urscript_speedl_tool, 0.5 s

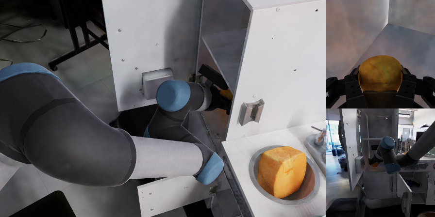R 196 766 742, 62 59 52, 64 0 -77, 53. Camera 807, 0 74 68, 100 0 0

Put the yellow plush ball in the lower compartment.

speedl(in_tool([0.000, -0.001, -0.002, 0.00, 0.01, 0.00]), a=5)
rq_move(14)
